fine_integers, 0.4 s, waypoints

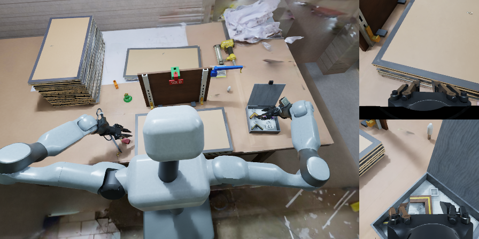R 413 -589 72, 44 31 -84, 61 -80 2, 67. L 344 226 87, 15 -60 -79, -97 -25 0, 27. Camera -193 -37 1215, 47 -3 -88, -9 -100 -1
41285,-58859,7178,-27169,-9251,-8009,6667,34435,22634,8671,20919,-16123,7204,2692

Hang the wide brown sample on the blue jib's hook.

41493,-58196,5105,-27139,-9576,-7434,6785,34446,22631,8682,20919,-16122,7206,2681
